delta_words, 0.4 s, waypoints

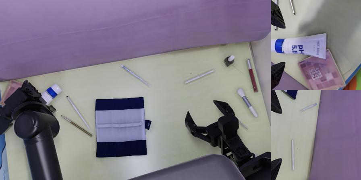R 219 1002 145, -32 59 74, 92 2 39, 95. L -338 1064 174, -2 98 21, -69 -16 70, 76. Camera 1127, 0 98 19, 100 0 0

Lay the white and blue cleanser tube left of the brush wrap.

L left 2 down 39 away 11 tipnear 1 cw 1 close 5
